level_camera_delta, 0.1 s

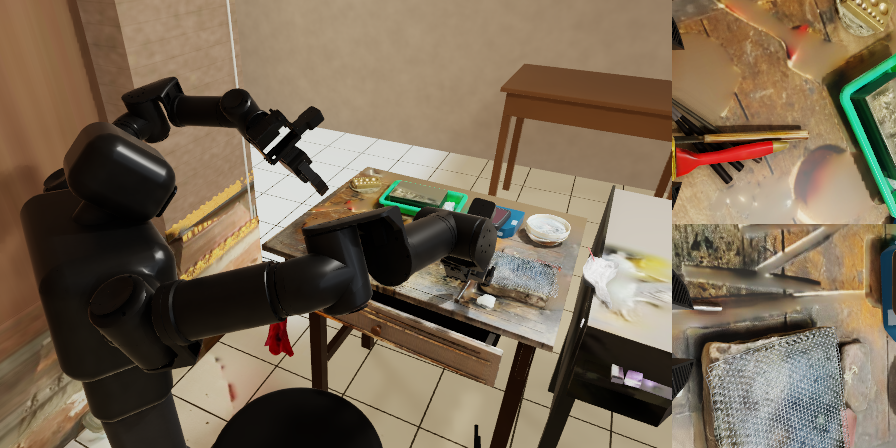R 320 701 888, 35 76 55, 85 0 -53, 31. L -52 600 1146, 46 83 31, 55 1 -83, 80. Camera 765, 0 53 85, 100 0 0

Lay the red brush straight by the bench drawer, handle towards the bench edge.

R511490486500500500503 L500500500500500500501
